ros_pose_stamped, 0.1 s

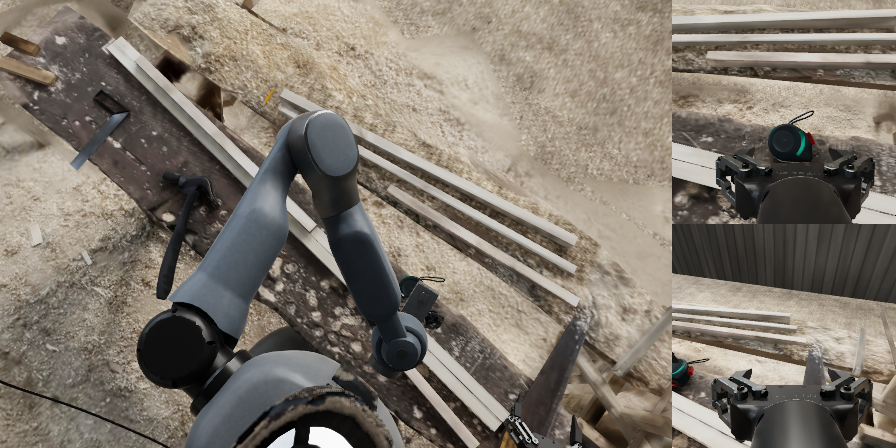R 311 -328 185, 80 23 -55, 29 -96 2, 103. L 332 -8 80, 42 5 -91, 12 -99 0, 103. Camera 123 46 1211, 20 16 -97, 63 -77 0
right_pose: {position: {x: 0.3110, y: -0.3277, z: 0.1846}, orientation: {x: -0.870, y: -0.133, z: -0.471, w: 0.058}}
right_gripper: {position: 0.1032}
left_pose: {position: {x: 0.3323, y: -0.0079, z: 0.0802}, orientation: {x: -0.974, y: -0.061, z: -0.216, w: 0.012}}
left_gripper: {position: 0.1032}

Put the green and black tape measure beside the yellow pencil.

left_pose: {position: {x: 0.3473, y: -0.0023, z: 0.0590}, orientation: {x: -0.971, y: -0.102, z: -0.215, w: 0.021}}
left_gripper: {position: 0.1029}
